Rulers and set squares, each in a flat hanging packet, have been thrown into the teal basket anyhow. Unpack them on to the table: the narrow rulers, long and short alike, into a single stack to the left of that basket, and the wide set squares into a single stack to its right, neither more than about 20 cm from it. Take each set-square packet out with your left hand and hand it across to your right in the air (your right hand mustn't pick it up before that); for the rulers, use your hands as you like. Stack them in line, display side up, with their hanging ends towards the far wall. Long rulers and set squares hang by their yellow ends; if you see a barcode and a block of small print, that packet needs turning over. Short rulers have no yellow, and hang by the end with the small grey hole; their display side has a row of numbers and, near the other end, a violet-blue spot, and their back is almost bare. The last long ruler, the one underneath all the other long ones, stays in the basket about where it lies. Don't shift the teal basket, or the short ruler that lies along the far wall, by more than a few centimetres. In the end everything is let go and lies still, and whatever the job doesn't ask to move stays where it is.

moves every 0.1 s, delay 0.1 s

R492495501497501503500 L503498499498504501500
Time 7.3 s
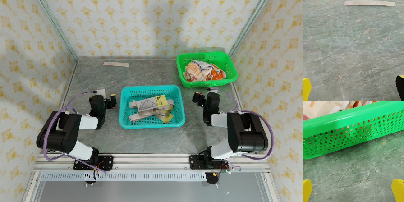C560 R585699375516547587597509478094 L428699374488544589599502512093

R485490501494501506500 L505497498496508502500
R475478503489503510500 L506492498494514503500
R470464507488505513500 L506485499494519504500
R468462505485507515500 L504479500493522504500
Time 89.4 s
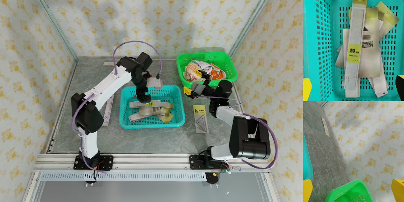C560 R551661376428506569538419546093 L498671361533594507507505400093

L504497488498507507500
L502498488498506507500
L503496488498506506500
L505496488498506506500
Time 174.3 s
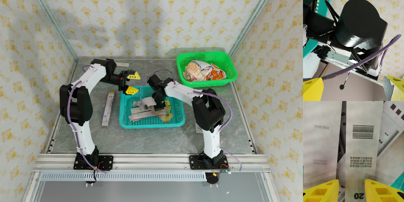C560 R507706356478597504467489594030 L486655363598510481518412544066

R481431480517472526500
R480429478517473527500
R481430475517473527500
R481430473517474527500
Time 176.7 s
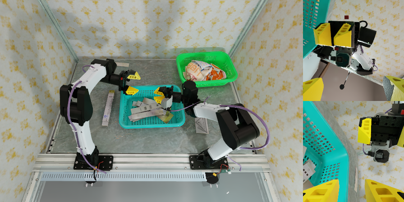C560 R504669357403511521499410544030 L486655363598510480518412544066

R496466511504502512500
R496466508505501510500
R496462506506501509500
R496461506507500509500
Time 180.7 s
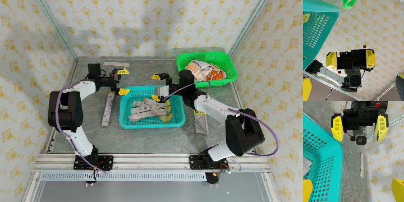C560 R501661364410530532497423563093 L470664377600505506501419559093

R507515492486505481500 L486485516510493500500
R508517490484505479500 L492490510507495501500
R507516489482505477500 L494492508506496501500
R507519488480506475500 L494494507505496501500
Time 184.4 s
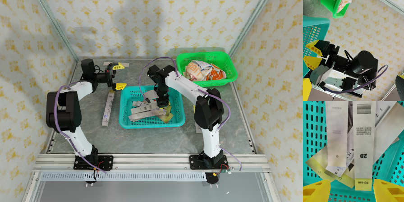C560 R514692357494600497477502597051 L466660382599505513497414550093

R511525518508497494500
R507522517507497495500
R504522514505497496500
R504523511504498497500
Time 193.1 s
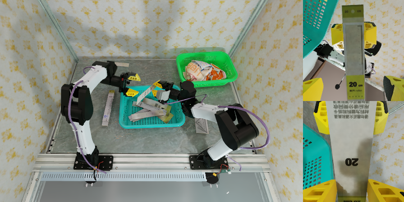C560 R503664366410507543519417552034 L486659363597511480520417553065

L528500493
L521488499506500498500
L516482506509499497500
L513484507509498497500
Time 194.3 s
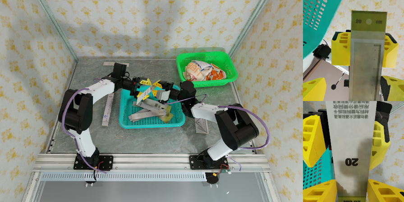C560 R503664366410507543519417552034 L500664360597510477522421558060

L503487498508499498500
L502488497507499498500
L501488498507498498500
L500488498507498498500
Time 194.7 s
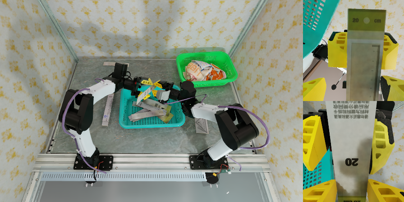C560 R503665366410507543519417552034 L501663360597510476522421557060

L499488498507498498500
L499487498508499498500
L499487498508499498500
L499488498508499498500
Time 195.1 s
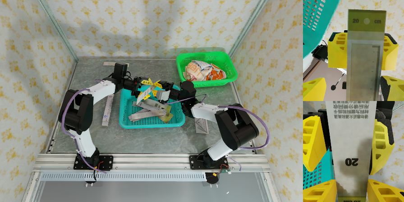C560 R503665366410507543519417552034 L502663360597510477522421557060

L499492499506499498500
L500497500504500499500
hold
L500501502
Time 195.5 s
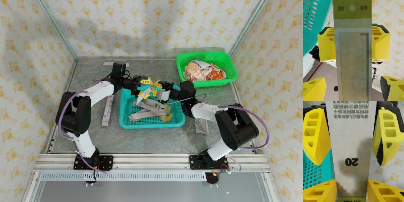C560 R503665366410507543519417552034 L501660359597510478520417553060

L500501502
L500501502
L500501502
hold
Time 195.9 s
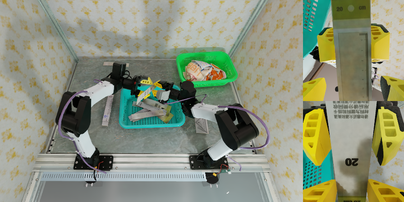C560 R503665366410507543519417552034 L501660359597510478520416551060

hold
L500502501
L500503501
L500504501
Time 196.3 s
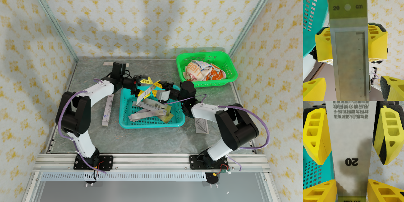C560 R503665366410507543519417552034 L501660360597510478520416551060

L500503501
L500503501499500500469
L500502501499500500469
L500501501499500500484
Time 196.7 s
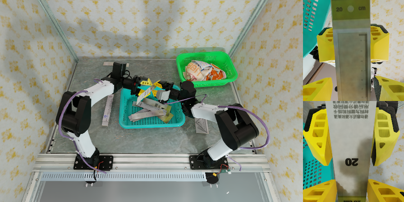C560 R503665366410507543518417552034 L501660360597510478520417552040

L500501501499499500495
L500501500499500500495
L500501500500500500495
L500501500500500500505
hold
R500499500500500500520
R500499500500500500520
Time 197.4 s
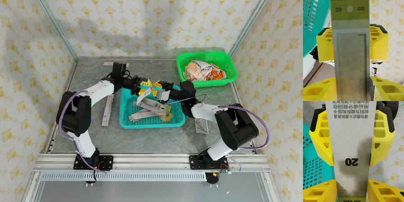C560 R503665366410508543518417552038 L501660360597510478520417552034

R500500500500500500512
hold
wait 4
R505499498 L493500503502500502500
R510499495 L487500506504499504500
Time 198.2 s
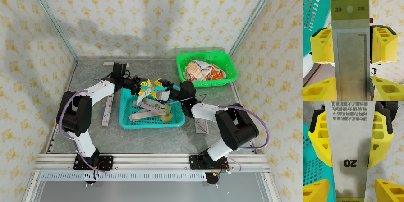C560 R503665366410508543518417552053 L501661360597510478521417552034

R520498490 L480502508507499510500
R529497485 L474507507508499517500
R522491485 L473513503508499522500
R511489487502497501500 L474518494507500525500
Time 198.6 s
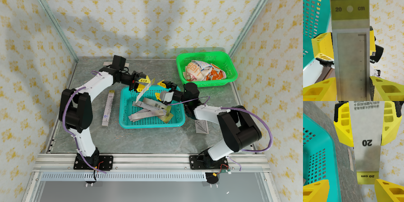C560 R509667365412509546519418553053 L498658365596520481526413541034

R506493486496497495500 L475520489506501527500
R510498485490499489500 L476518490507501527500
R507499484486500484540 L476517494508501527500
R503498487484501482540 L476516495509501527500
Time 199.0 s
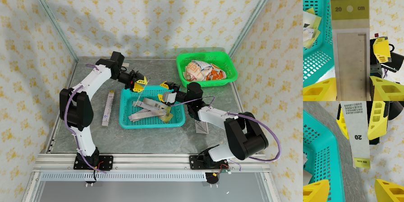C560 R512665362412515545515419557062 L493662365589544486546416530034

R497506489480502479522 L476513496509501526500
R493516487477503477500 L476511496510501526500
R491519483476503476500 L474509496511501526500
R491520483477504476500 L474506495512502526500
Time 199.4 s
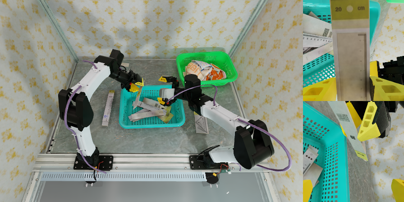C560 R510663361417536543503427568093 L487667368576565492564427521034

R491522484476504475500 L473503493513503526500
R491525485476504475500 L472499493514503526500
R491525483475505475500 L469497494514503526500
R492523481475505475500 L466497494514503526500
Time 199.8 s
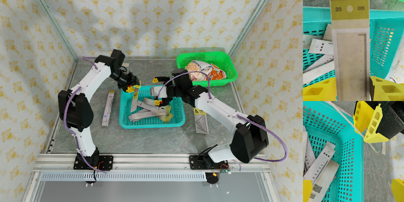C560 R504665358428560535490442581093 L481672369558581500581442513034

R492521480475506476500 L463500494513503527500
R493519479475507476500 L461503494513504527500
R496518478475507476500 L459505493512504528500
R499517477476507476500 L461506493511504527500
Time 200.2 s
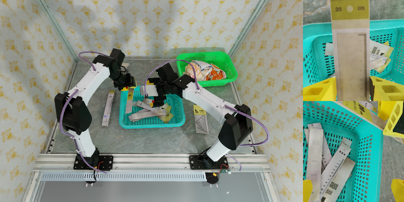C560 R497669356444580524482461590093 L472674370539592511592461504034

R504514479480506481500 L469502494509503521500
R508513479482505483500 L473499496509503519500
R508511480483505484500 L476497499510502516500
R505508482485504486500 L478496500510502515500
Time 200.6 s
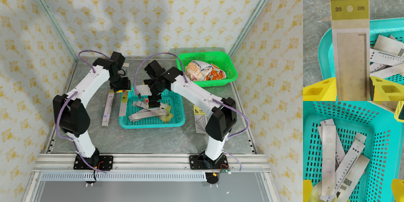C560 R495672353459590513481478596093 L464678370521597516598479500034

R503508482486503487500 L480495500509502513500
R506508482488503489500 L485493500508502511500
R506506483489503490500 L486492499507502510500
R506505484489503490500 L486492499507502509500
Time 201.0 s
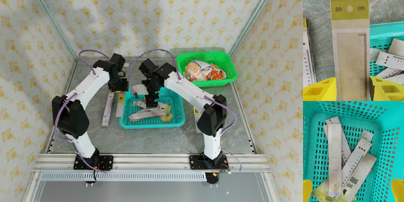C560 R494673352467594506482487597093 L460679371511597521599489498034

R503505484489502490500 L485493498507502510500
R503506484489502490500 L485493498507501510500
R505506484490502491500 L488492498506501508500
R507505485492502493500 L491490498505501505500
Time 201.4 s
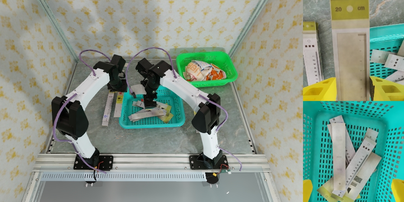C560 R492673351472596502482493598093 L458680371505597524600496496034

R507503487493501494500 L493490497505501504500
R506503488494501495500 L494490496504501503500
R505502489495501496500 L494490495504501503500
R505503490496501497500 L494490496503501503500
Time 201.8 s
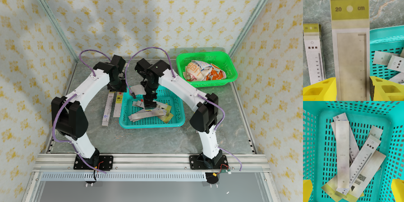C560 R493673350475597499483497599093 L457680371503597526600498496034

R503503493497500498500 L495491496503500503500
R502502496 L497495498
R501502498 L498500498
R500502499 L499502498
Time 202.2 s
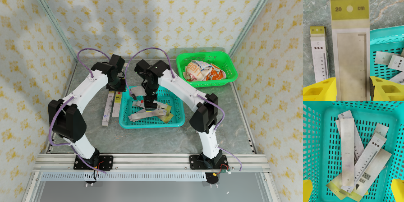C560 R494674348477597496484500599093 L456677371502596530600500495034

L499502498
L500502498
L500502498
L500502498
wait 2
L486498499496500499500
L471495499493500499500
R498513499500500499460 L464506499493501499500
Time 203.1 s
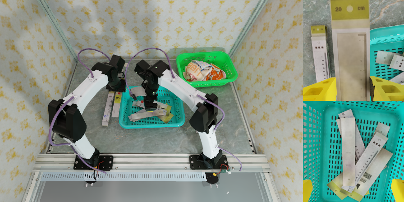C560 R494674348477597496484500599093 L455677371500596529600501495034

R497525498501500499460 L462517501495500499500
R496534498502501499475 L470527500497502498500
R491533499506501500500 L478534501499503497500
R487528503510501502500 L482531508503503496500
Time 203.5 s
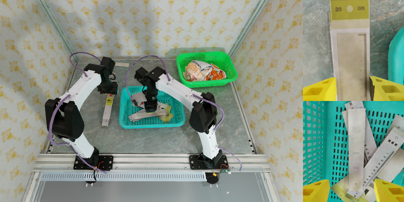C560 R496686344484598490483507598051 L442685368497598520600504497034

R485526505512501503500 L484528514507503495500
R487512509512502504500 L491516516508502495500
R488508512512502504500 L493514516509502495500
R489506514511503504500 L496512517509502495500
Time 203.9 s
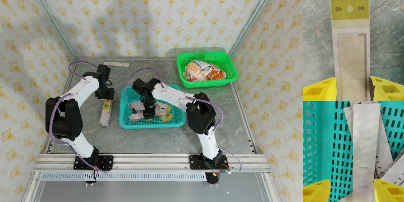C560 R494699342486599492482506598051 L436695367497598519600504496034

R492510511510502503500 L495515513508502496500
R493505509508502503500 L496508513506501496500
R494504510508501503500 L498507513506501496500
R494503511507501503500 L499506513506500496500
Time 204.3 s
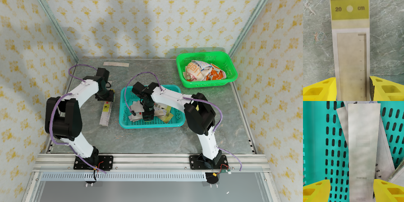C560 R493704342486599495483502599051 L434700368498598522600504495034

R495504510507501502500 L499510510505500496500
R495502510506501502500 L499509509504500496500
R496503509506501501500 L499508510504500496500
R497505508505501501500 L500507510504500496500
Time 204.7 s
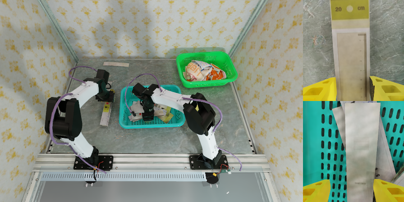C560 R493706342485599497483501599051 L434703369498597524600504495034

R497506507505501500500 L500509509503500496500
R498507507504501500500 L500509508503500496500
R497506508504501500500 L500510508502500496500
R498504507504501500500 L500508507502500496500
